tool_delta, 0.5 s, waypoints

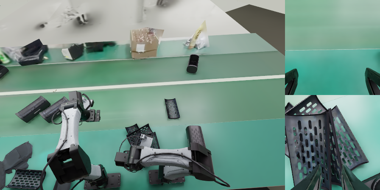R -1 772 236, 19 83 53, 95 -3 -30, 32. L -335 707 407, -1 95 32, 100 0 5, 97. Camera 896, -2 77 64, 100 3 0

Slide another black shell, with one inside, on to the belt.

R485493535511496500501 L500500500500500500501
